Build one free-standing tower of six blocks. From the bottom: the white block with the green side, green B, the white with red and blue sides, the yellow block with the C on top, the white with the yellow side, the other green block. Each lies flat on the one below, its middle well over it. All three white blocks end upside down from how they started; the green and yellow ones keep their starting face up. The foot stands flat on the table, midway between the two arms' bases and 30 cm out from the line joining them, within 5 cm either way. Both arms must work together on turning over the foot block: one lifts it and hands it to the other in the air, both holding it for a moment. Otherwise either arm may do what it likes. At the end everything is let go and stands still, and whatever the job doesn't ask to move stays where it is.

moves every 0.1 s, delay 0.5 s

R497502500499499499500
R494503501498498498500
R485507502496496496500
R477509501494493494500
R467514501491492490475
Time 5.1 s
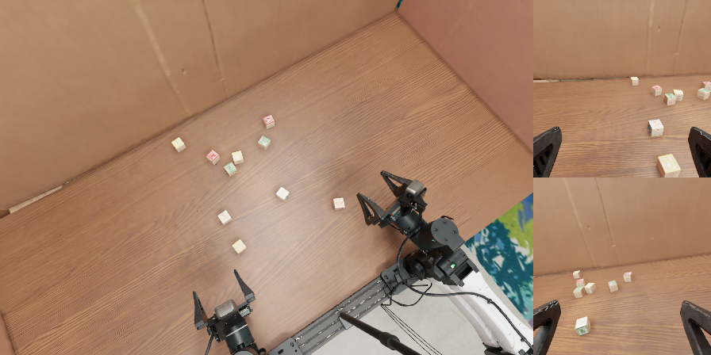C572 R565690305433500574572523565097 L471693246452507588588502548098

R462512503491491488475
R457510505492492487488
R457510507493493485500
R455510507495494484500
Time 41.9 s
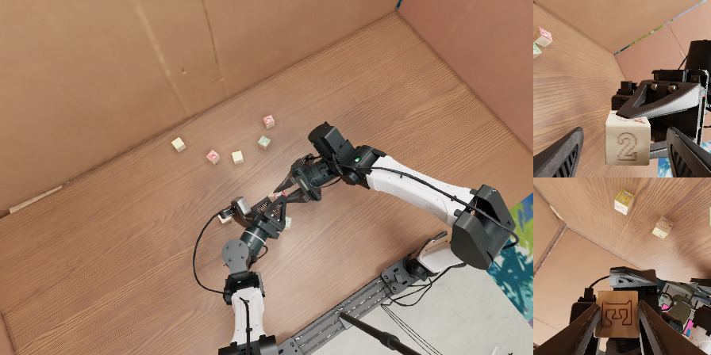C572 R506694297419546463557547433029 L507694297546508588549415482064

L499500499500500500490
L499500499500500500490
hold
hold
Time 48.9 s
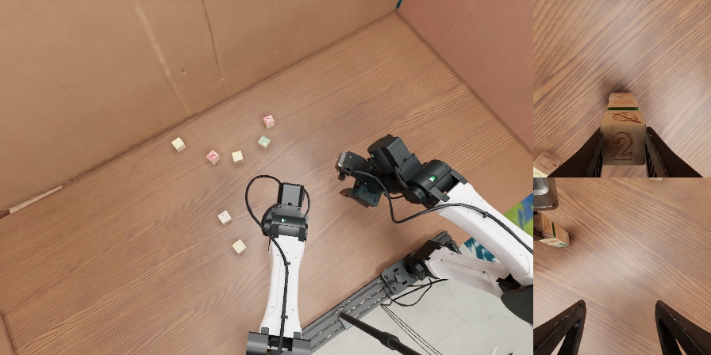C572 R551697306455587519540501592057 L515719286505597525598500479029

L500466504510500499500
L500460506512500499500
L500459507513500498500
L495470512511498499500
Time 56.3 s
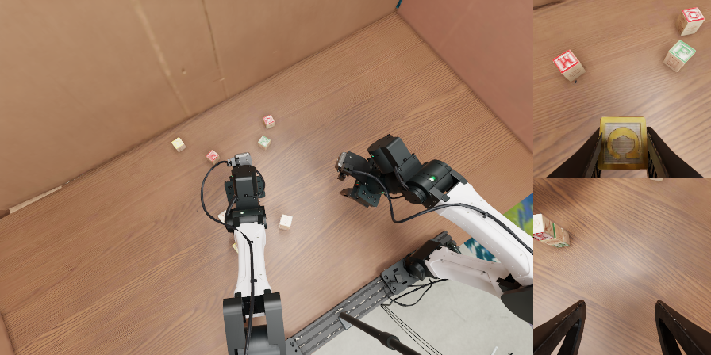C572 R551697306455587519540501592057 L487717314487572568598501518029

L539476454503518499490
L533486467503515499490
L527494476502513499490
L519498488502509499490
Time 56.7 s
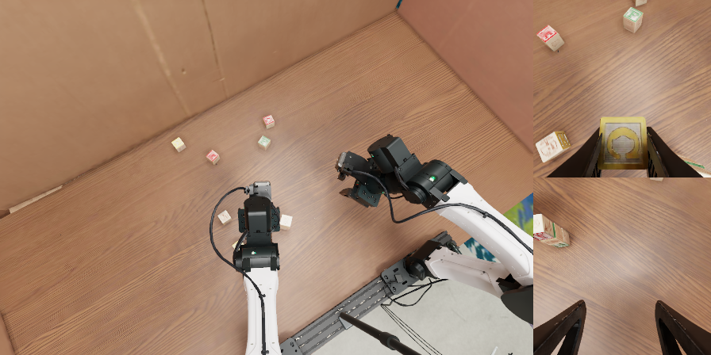C572 R551697306455587519540501592057 L499708292499574567600501500029

L514498494502506500490
L511495498503504500490
L509492500504503500490
L508490501504503499490
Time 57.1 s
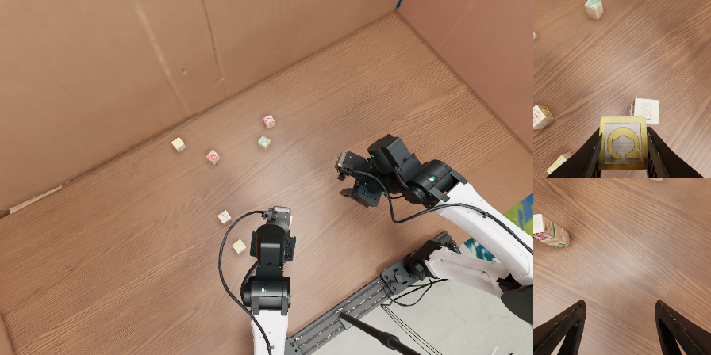C572 R551697306455587519540501592057 L508704279510574566599500485029

L507490501504503499490
L507490501504502499490
L507490501504502500490
L506491500503502500490
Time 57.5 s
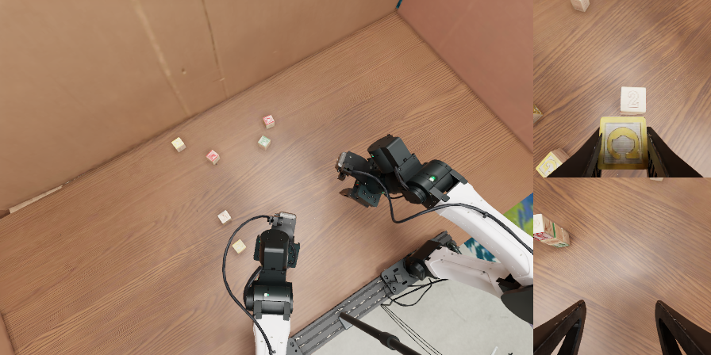C572 R551697306455587519540501592057 L510706277512575565598500482029

L503494500
L501497501
hold
hold
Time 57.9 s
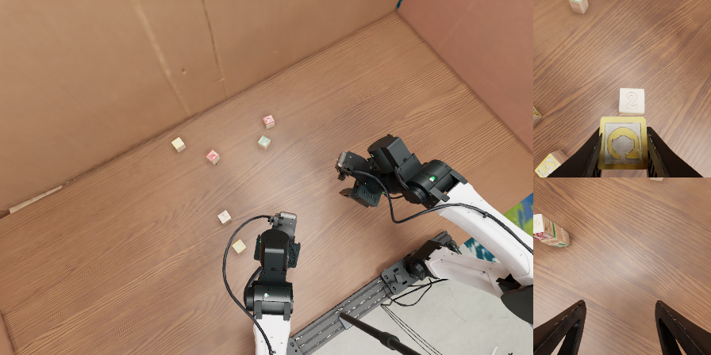C572 R551697306455587519540501592057 L511705278513574566598500481029

hold
hold
L502500505502500500490
L503502510503500499490
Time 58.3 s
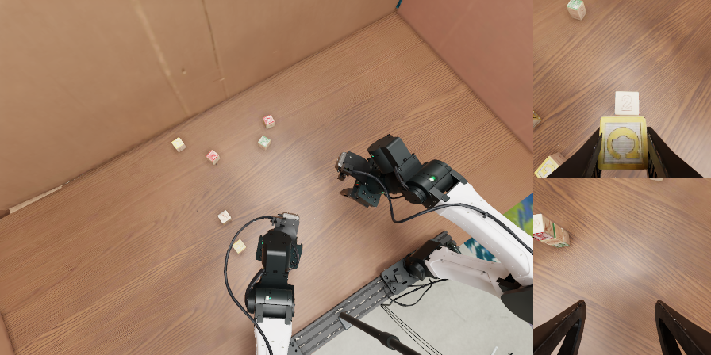C572 R551697306455587519540501592057 L512704278514573567598500480029

L505509517504501499490
L507518522503501499490
L507526516
L506527509497501500490
L502525503495500500490
L500524499493500500490
L499523497493500500490
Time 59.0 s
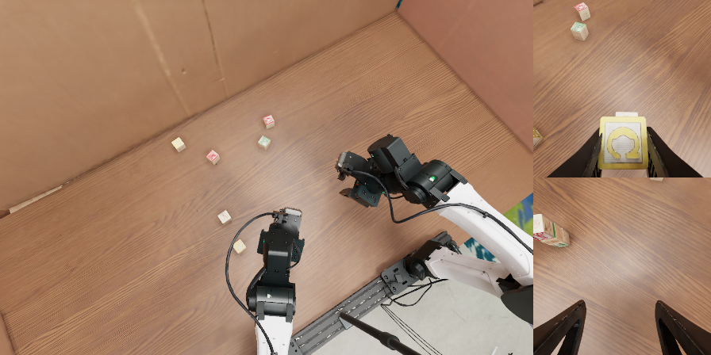C572 R551697306455587519540501592057 L514702285515565574598502479029

L499521497494500500490
L499519497494499500490
L499517497495499500490
L499514497495499500490
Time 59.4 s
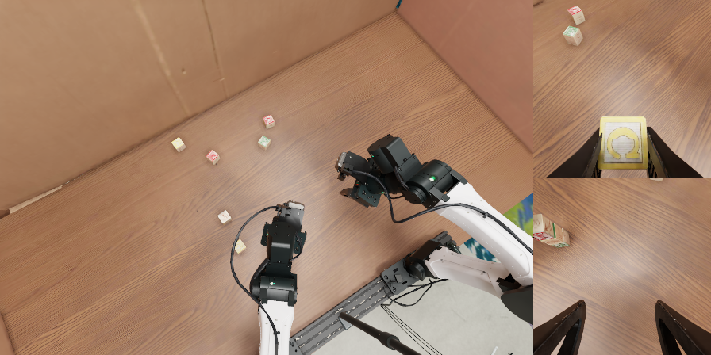C572 R551697306455587519540501592057 L515707287516566573597501477029

L499512497496499500490
L499512497496499500490
L499512497496499500490
L499512497496499500490
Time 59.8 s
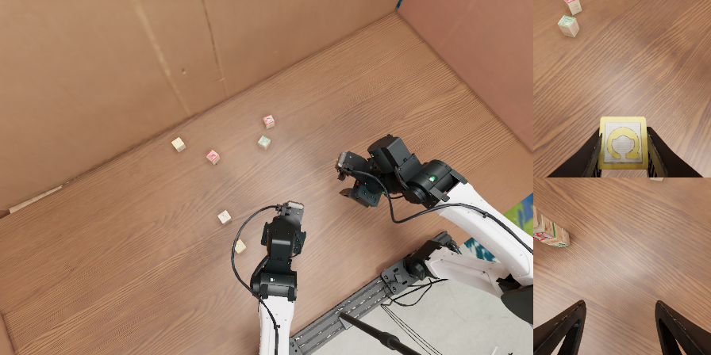C572 R551697306455587519540501592057 L515710287516568572597501477029

L499510498497499500490
L499506498
L499503499
hold
hold
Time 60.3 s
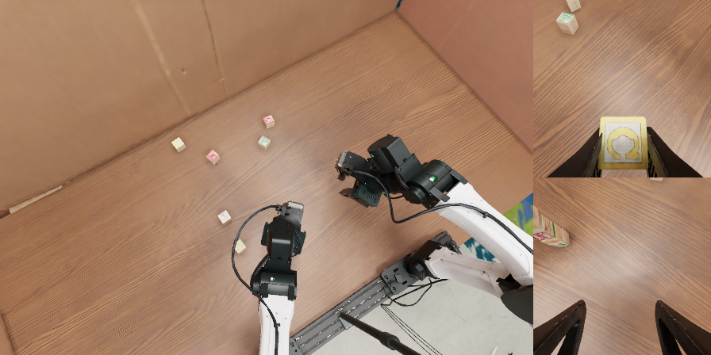C572 R551697306455587519540501592057 L515711287516569571597501477029

L499501500500500500536
L499501500500500500536
R495500500500497500500 L499496500501500500521
R489500499500495500500 L499490501503500500500
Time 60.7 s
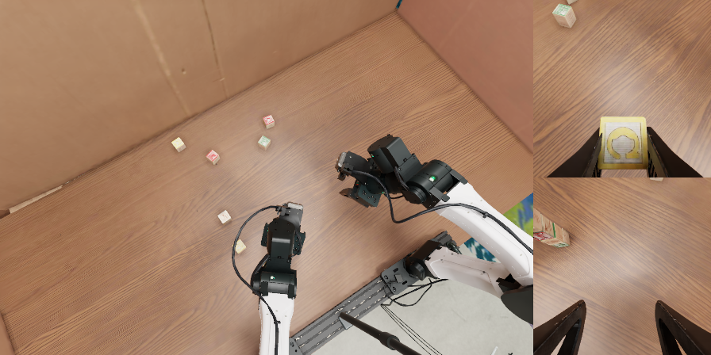C572 R551697306455587519540501592057 L515712287516570570597501477029

R474500496500488501500 L499476502507500499500
R460500495500482503500 L499461502510500499500
R442497493500475505516 L493453498510499500500
R430495490500470506516 L487452495508499500500
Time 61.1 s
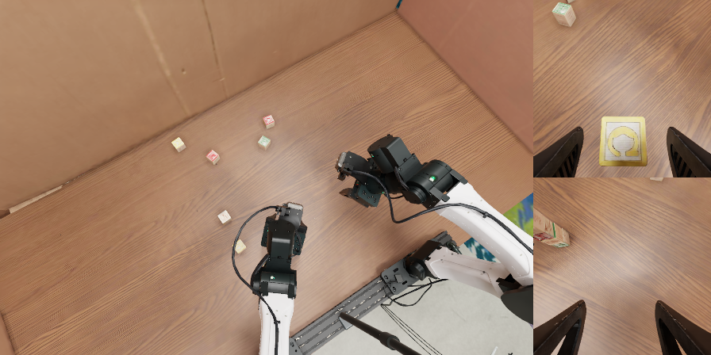C572 R551697306455587519539501592057 L515713287516570569597500478064

R422495488500467507507 L473458488502497502500
R420495487500467508500 L461461483498496503500
R419496486500468509500 L450465474494495504492
R418496485499468510500 L445467469492495503492
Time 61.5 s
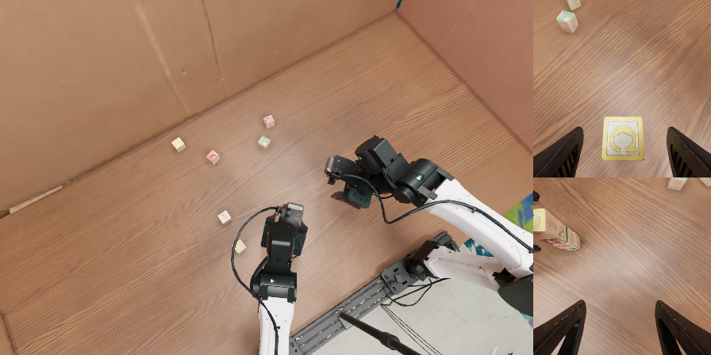C572 R541698303451587510525503597064 L515708285516568571597501477064

R418496485499469510500 L446470469493494503500
R419497484498470510500 L450473472495495502500
R423499484498472510500 L461477480497497502500
R426500484498473511500 L469480486499498501500
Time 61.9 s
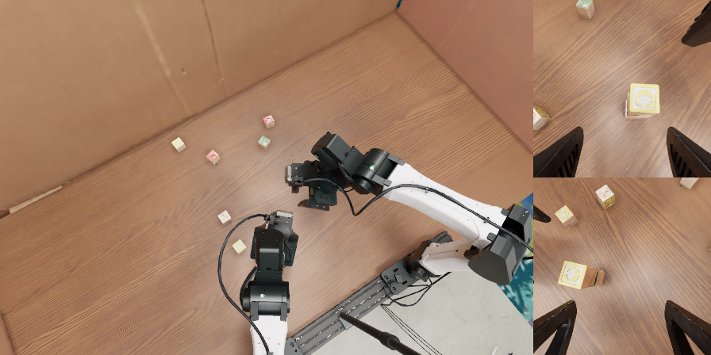C572 R515698299446584492492505600072 L504703275509577563599500485061

R439510486498478510500 L483482495
R448520488499481510500 L490485500504502501500
R468538491499486506500 L496486504504503501500
R480552494499490503500 L497486504504502501500
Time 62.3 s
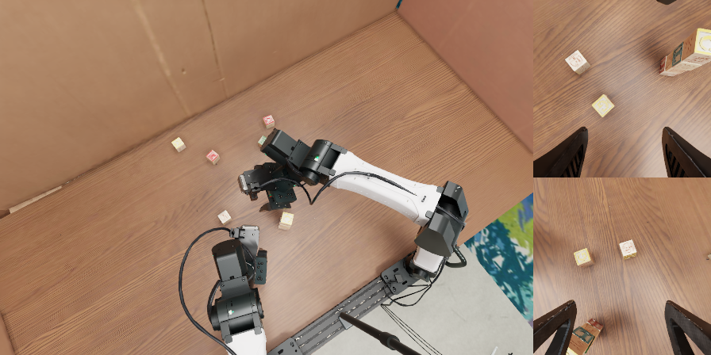C572 R488697295444578473463505593072 L486700262502587549600499498057

R491555496499494501500 L497486505504502501500
R499558496498496498500 L497487505504501501500
R503549495497497497500 L497489504504501500500
R504538495497497497500 L498494502
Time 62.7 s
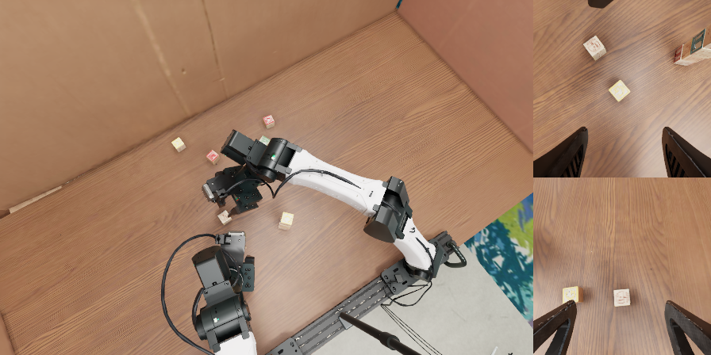C572 R470702291443573462446501584072 L482699260501588547600500498057

R503525496497498497500 L500496501
R502518497498498498500 L501497500
R501517497498498498500
R502517497498498498500
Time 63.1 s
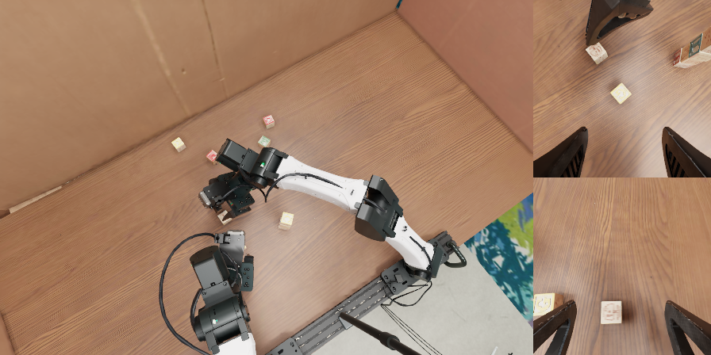C572 R467715291442571461443498582072 L482697261501587550600500498057

R502517497498498498500
R502517497498498498500
R502515498498498498500
R501510499
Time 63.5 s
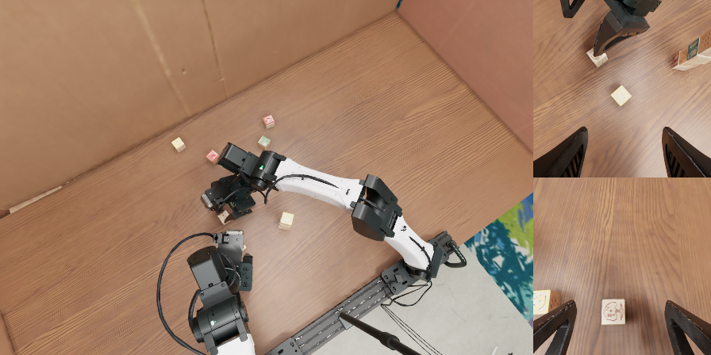C572 R467717291442571460443499582072 L482696261502586550600500497057

R500503499
hold
R500497501
R500497501
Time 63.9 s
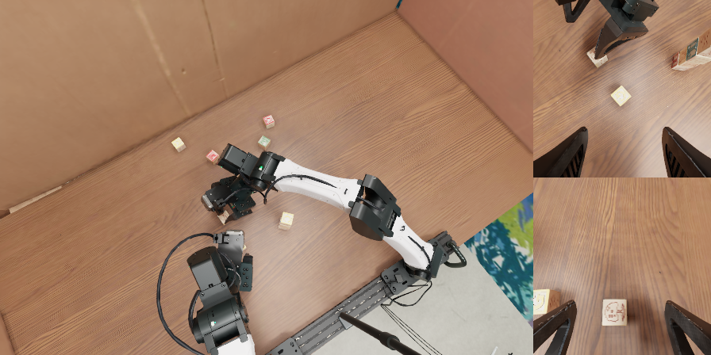C572 R467720290444572459442501581072 L482696261502586551600500497057

R500497501
R500497501
R499497501
R499497501
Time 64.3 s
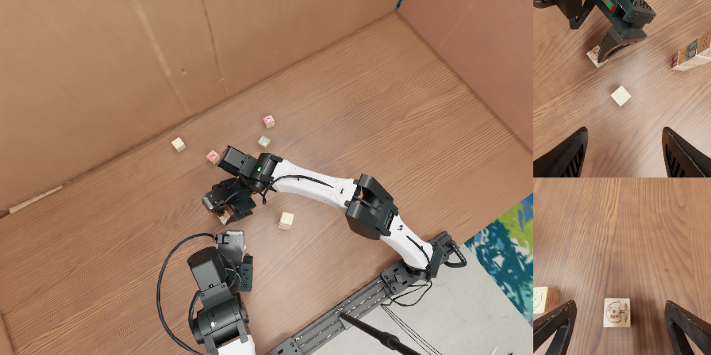C572 R468722290445572457441502581072 L482696261502586551600500497057

R499497501
R499497501
R499503501
R499509500
R500521499
R504535496
R507540495499500497500
R507538495499500496500
R505531495499500496500
R505525496499500497500
R504518496
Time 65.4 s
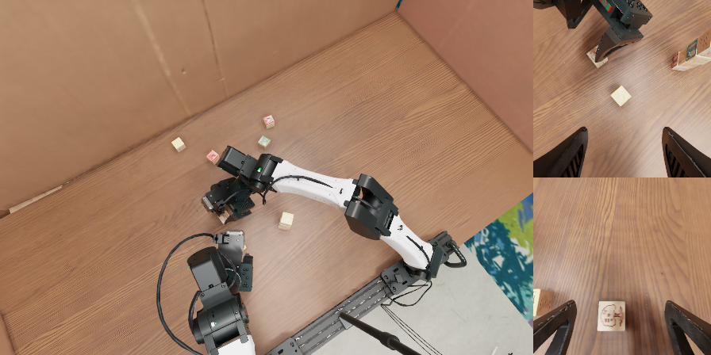C572 R466725290442570459441499581072 L482696261502586551600500497057

R504514496
R504513496
R504513496
R504513496
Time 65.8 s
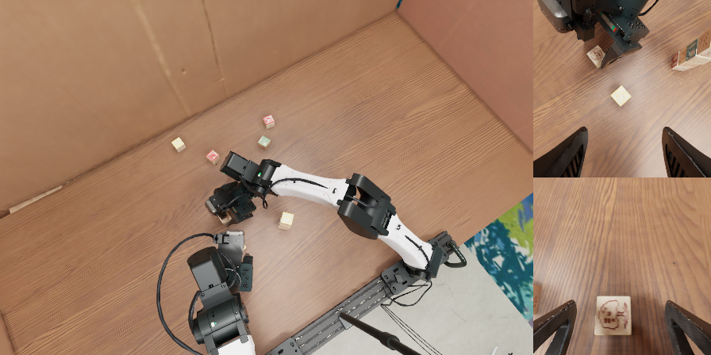C572 R467732290443571458441500581072 L482696261502586551600500497057

R503510497
R501507498
R501503499
hold
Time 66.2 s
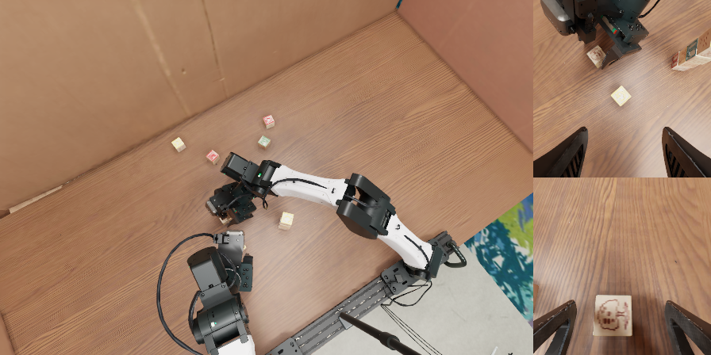C572 R467733290443571458441500581072 L482696261502586551600500497057

hold
hold
R499498501
R499498501
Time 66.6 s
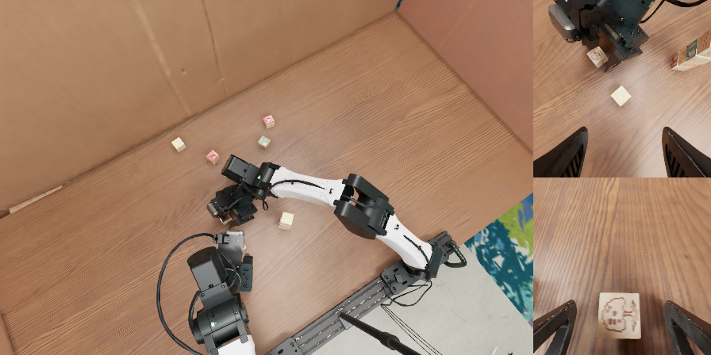C572 R468736289444571457440502580072 L482696261502586551600500497057

R499499501
R499499501
R499498501
R499498501
R499498501501500500460 L500500501501499500500
R499498501501500500460 L501499502503498499500
R499498500501500500468 L503496504508495496500
R499498500500500501486 L505496506512493493500
R499498500500500501490 L510498505516492488512
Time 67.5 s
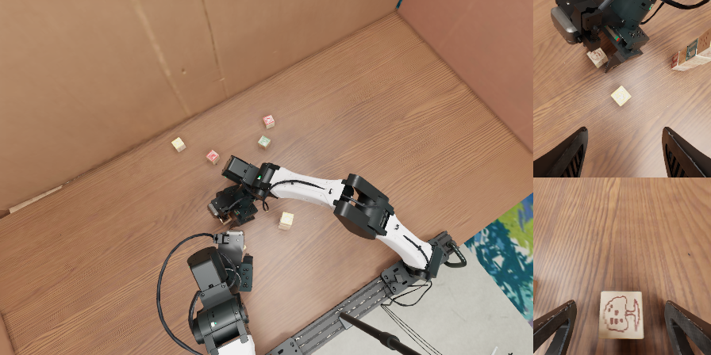C572 R468736289445572457441502580072 L482696261502586551600500497057

R499498500500500500490 L514500505519492484512
R498493501500500501490 L517500505520493481506
R497489501501500502490 L519500506520494479500
R496474502500501504490 L519500506520496478500
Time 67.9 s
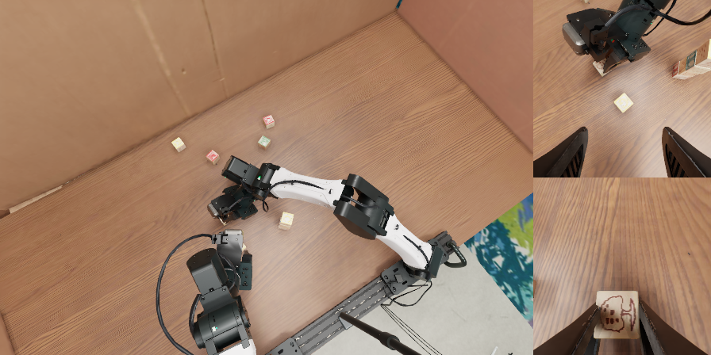C572 R468736289445572458441502581029 L481692263499580560600501500057

R495460503500503506490 L519502506519498477500
R498447504495509506490 L519502506517502477500
R502435504490515505490 L520503506516504477500
R510433504480523502490 L520504505515507477500
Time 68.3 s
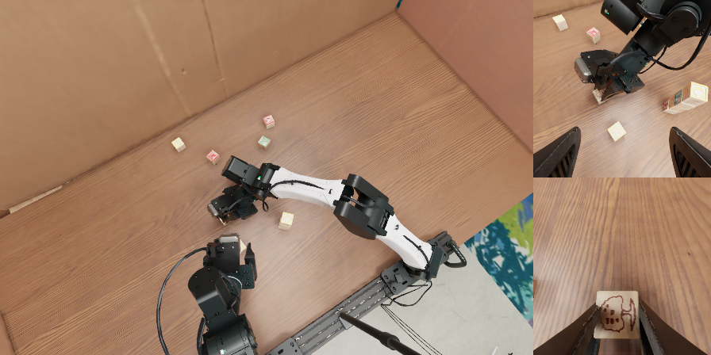C572 R468736289445572458441502581029 L483686267500560580599490507068

R517439502470528499490 L520504504514509478500
R525448503461532495490 L520506505511511479500
R530453505455535492490 L520508508509513480500
R531453504452534491490 L519512511505513481500
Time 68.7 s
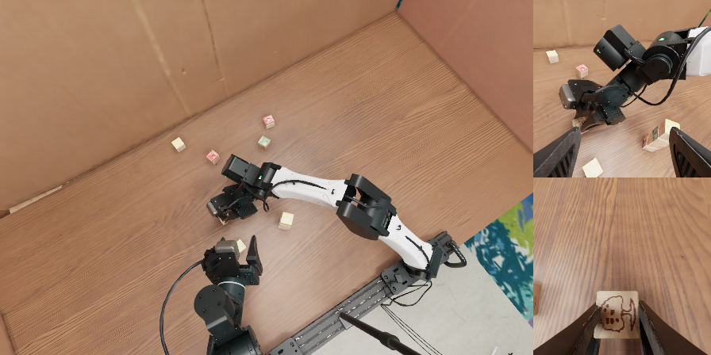C572 R468729289441570460446503584029 L486681271507533594596473502068

R530451502450533491490 L520515513502514483500
R530450501448530491490 L519517514499512486500
R530451501447529490490 L520518513497510489500
R531452501446526490490 L517517509496507492500
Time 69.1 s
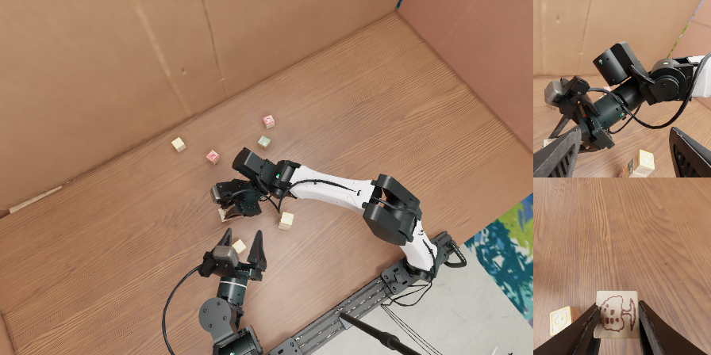C572 R473715289430559461473529592029 L489674274518506598592463485068

R531454500446524490490 L513514506496505495500
R532454500446522489490 L509512504496503496500
R532455500446520489490 L508510502497502497500
R531457500447518489490 L507508502498502498500
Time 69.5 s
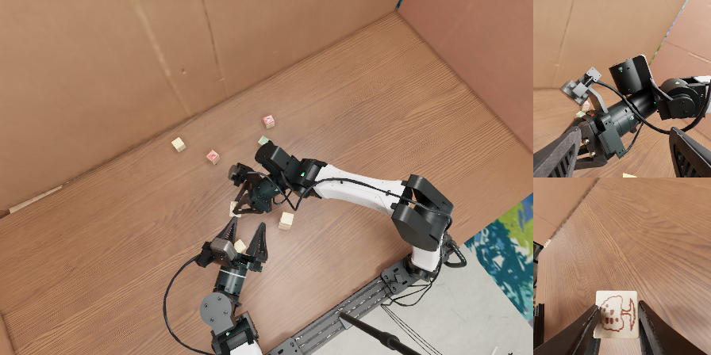C572 R480703291421547461505569572029 L492674279528496596585455474068

R530460499448516490490 L506508502498502498500
R525468498454513491490 L505509501498502499500
R520474497459510491490 L505509501498502499500
R514483497469507493490 L505507501
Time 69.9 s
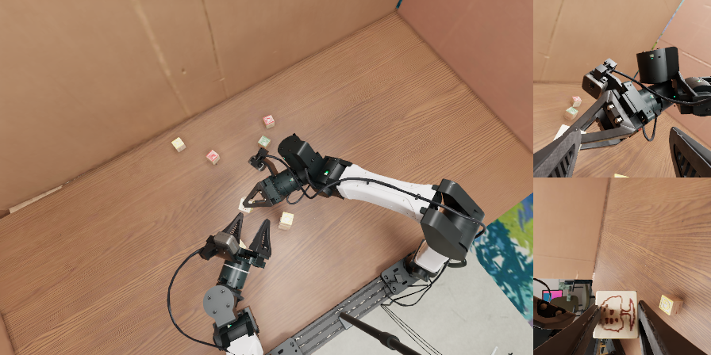C572 R488691291415535461526593526029 L494675280530497595583451472068

R511488497477505495490 L504506500
R509491498486503497490 L502505499
R507491499492502499490 L500505499
R507490500497501501490 L500505499
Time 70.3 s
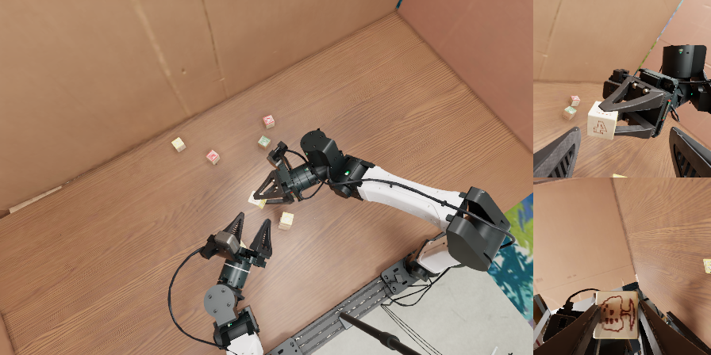C572 R494682292411525461535591479029 L494676281531497595582451472068

R507490500 L500504499
R507491499
R507491499
R506492500
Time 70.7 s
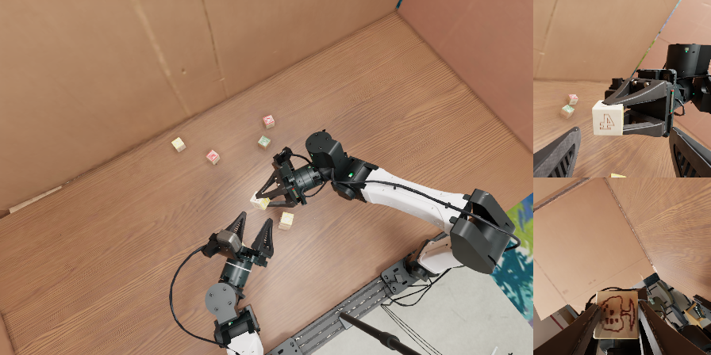C572 R495681291411523460539583461029 L495676281532497595582451471068

R504495501
R502499501
hold
hold
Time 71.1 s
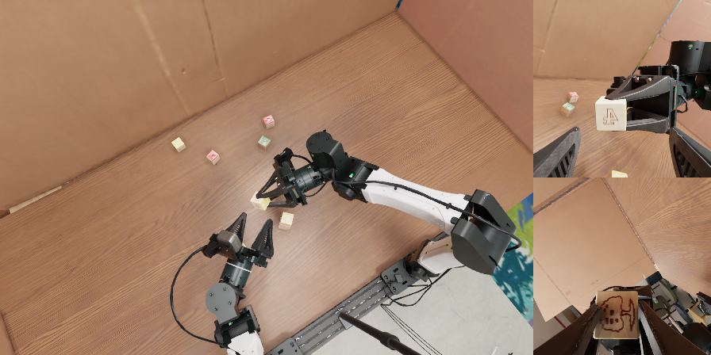C572 R496680291411522460538583459029 L495677281532498595582450472068

hold
hold
L501500504
L503500509
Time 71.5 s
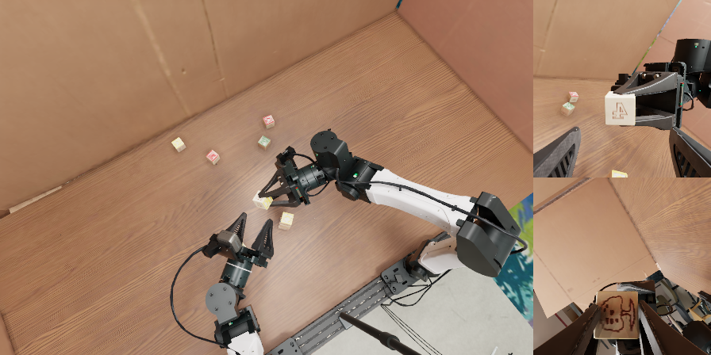C572 R497679291411521461537584460029 L495677281532498595582450472068

L505502518501500499500
L506501525503500499500
L503498527503498499500
L501493525502497499500
L499489520503497500500
L498487516503497501500
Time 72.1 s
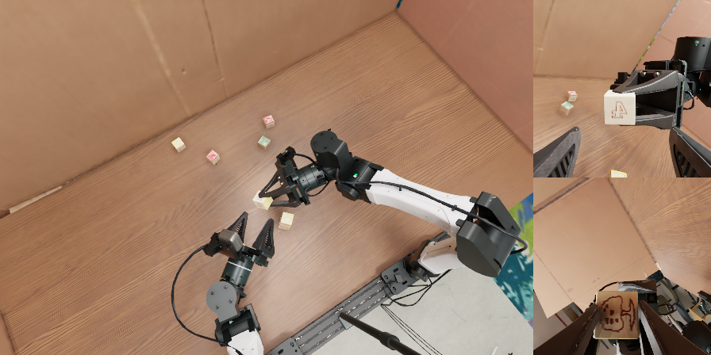C572 R497679291411521461537584460029 L497679282534498594581450470068

L497489512503497501500
L497489509503497501500
L497491508502498500500
L497490507502498500500
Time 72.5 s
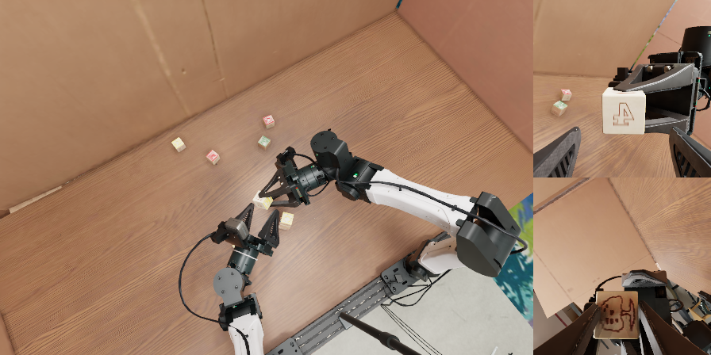C572 R497679291411521461537584460029 L500681288535498594580449469068

L497490507502498501500
L497490507503498501500
L498493505
L499497503
